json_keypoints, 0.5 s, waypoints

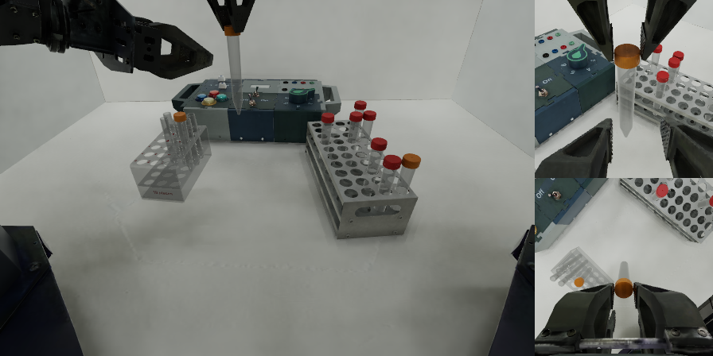R 282 58 266, -1 0 -100, -77 -64 1, 19. L 240 101 235, 59 -73 -33, -78 -63 0, 32. Camera -117 8 313, 80 2 -60, 1 -100 -2
{"right": {"points": [283.6, 57.7, 386.5, 297.5, 70.4, 266.3, 267.2, 45.1, 266.6]}, "left": {"points": [168.4, 188.7, 274.5, 219.6, 84.4, 234.7, 259.9, 117.3, 234.6]}}

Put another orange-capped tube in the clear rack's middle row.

{"right": {"points": [283.6, 57.7, 386.1, 293.9, 67.5, 265.9, 270.8, 48.0, 266.2]}, "left": {"points": [205.1, 149.0, 287.0, 253.7, 49.6, 233.9, 293.6, 83.0, 233.3]}}
